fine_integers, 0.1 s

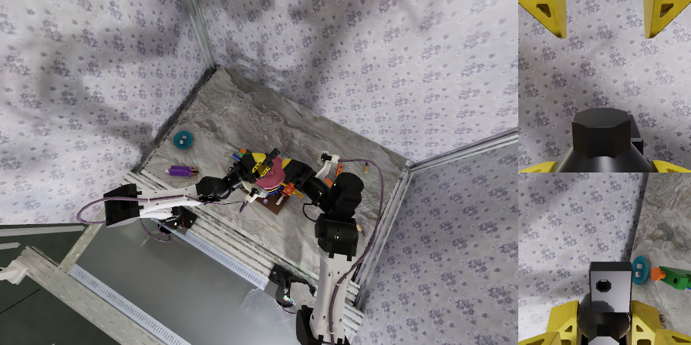R 342 -43 386, 33 88 -33, 20 -41 -89, 40. L 333 29 352, 80 -46 38, 19 -41 -89, 38. Camera 168 -44 942, 20 11 -97, 50 -87 0
34239,-4347,38587,-19368,234,-4699,3960,33311,2888,35167,-8937,11598,-20141,3762

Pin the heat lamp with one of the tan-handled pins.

33779,-4624,38439,-19434,317,-4693,3970,33311,2888,35166,-8936,11598,-20141,0
